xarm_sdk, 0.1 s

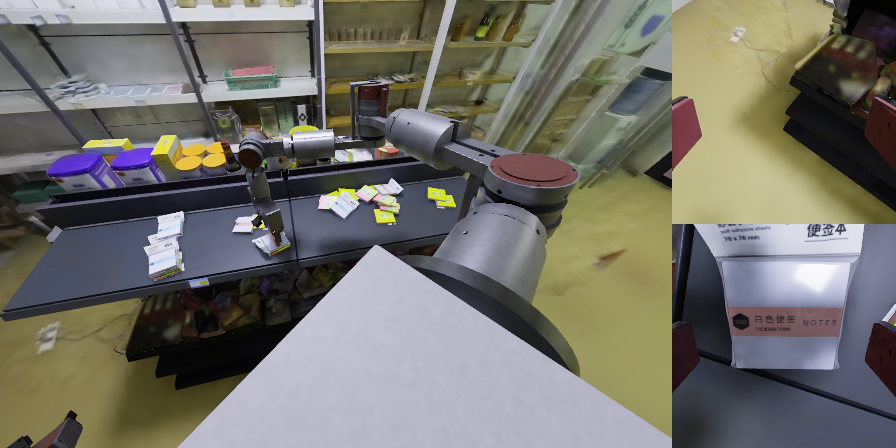R 545 -292 75, -2 0 -100, 97 -23 -2, 84. L 560 434 -93, 75 3 -66, 3 -100 -1, 84. Base. Head -49 49. Camera 38 -43 700, 44 -51 -74, -75 -67 2
right.set_servo_cartesian([545.3, -291.6, 74.8, -179.1, -0.1, 76.5])
right.set_gripper_position(850)
left.set_servo_cartesian([559.9, 433.8, -93.0, -179.1, -49.0, 1.3])
left.set_gripper_position(850)
base.move(0.0, 0.0, 0.0)
head.move(-48.7, 48.6)

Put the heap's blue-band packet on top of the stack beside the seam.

right.set_servo_cartesian([545.6, -291.4, 83.5, -179.1, -0.1, 76.5])
left.set_servo_cartesian([560.1, 433.6, -93.0, -179.1, -49.0, 1.2])
head.move(-48.6, 48.7)
